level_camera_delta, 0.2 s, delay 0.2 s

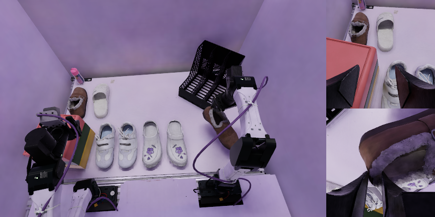R 236 716 446, -1 97 25, 30 24 -92, 20. L -402 613 322, -18 24 95, 98 1 18, 57. Camera 924, -2 85 53, 100 3 0

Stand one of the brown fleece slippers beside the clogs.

R551541473477544495480 L500500500500500500499
